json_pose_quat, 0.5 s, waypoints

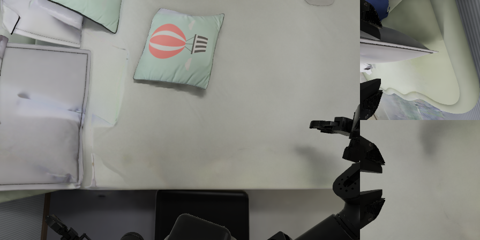R 453 -481 226, 9 35 -93, 22 90 36, 28. L 42 690 188, 67 71 20, 12 -38 92, 65. Camera 304 1 1337, 16 9 -98, 2 -100 -8
{"right": {"position": [0.453, -0.481, 0.226], "rotation": [0.024, 0.119, 0.976, 0.183], "gripper": 0.028}, "left": {"position": [0.042, 0.690, 0.188], "rotation": [0.153, 0.334, 0.536, 0.760], "gripper": 0.065}}

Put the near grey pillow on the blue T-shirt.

{"right": {"rotation": [0.024, 0.118, 0.975, 0.184]}, "left": {"position": [0.043, 0.689, 0.188], "rotation": [0.154, 0.335, 0.535, 0.760], "gripper": 0.066}}
